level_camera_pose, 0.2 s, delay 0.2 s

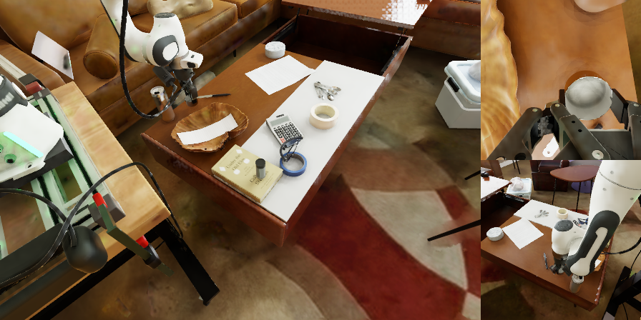R -275 652 866, -1 100 1, -55 -1 83, 55. Camera 699, -7 79 61, 100 9 0
R431663466499600501445499583055

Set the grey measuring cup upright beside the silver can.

R433668467500600500442500582016
